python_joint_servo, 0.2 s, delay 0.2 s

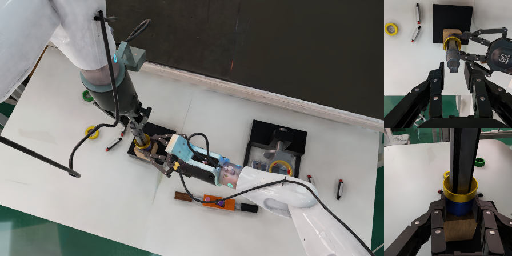R joints 68 -74 -74 44 -32 -42 -23, 455 179 121, 23 91 -35, 97 -23 2, 35. L joints -141 83 142 -38 35 87 -98, 456 190 274, 2 -1 -100, -7 -100 1, 29. Camera 232 5 931, 34 7 -94, 20 -98 0
right.servo_j([1.182, -1.297, -1.293, 0.762, -0.560, -0.725, -0.399])
right.gripper.move(0.035)
left.servo_j([-2.461, 1.441, 2.486, -0.671, 0.611, 1.522, -1.718])
left.gripper.move(0.029)

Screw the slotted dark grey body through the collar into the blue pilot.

right.gripper.move(0.000)
left.servo_j([-2.460, 1.444, 2.497, -0.664, 0.599, 1.523, -1.752])
left.gripper.move(0.000)
